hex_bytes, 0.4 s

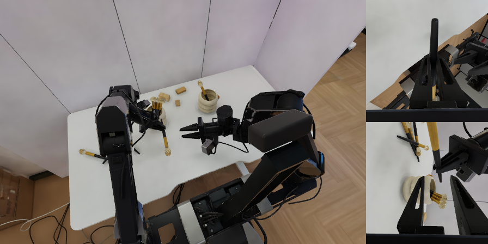R 5 631 367, -97 23 -1, -23 -95 22, 35. L -87 647 400, 68 74 2, 72 -66 22, 11. Camera 802, 0 83 55, 100 0 0

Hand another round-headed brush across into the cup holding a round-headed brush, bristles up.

88C7EB85383D861740A187E286C83A7AB7E0802FFF
